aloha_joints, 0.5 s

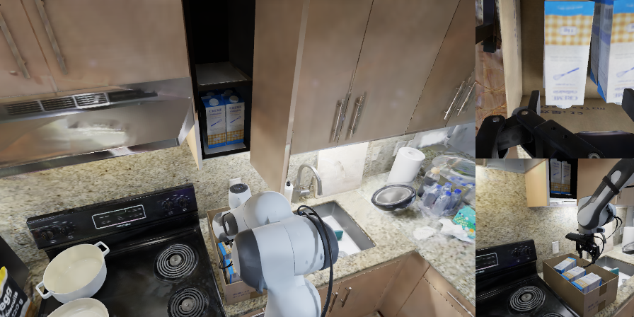R joints 7 -4 -6 -143 -8 141 89, 467 -5 222, 1 -8 -100, 99 15 -1, 86. Camera -253 157 1198, 81 -15 -57, -18 -98 -1
[0.114, -0.062, -0.098, -2.500, -0.137, 2.466, 1.550, 1.00]

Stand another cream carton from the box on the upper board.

[0.058, 0.219, -0.084, -2.526, -0.012, 2.787, 1.432, 1.00]
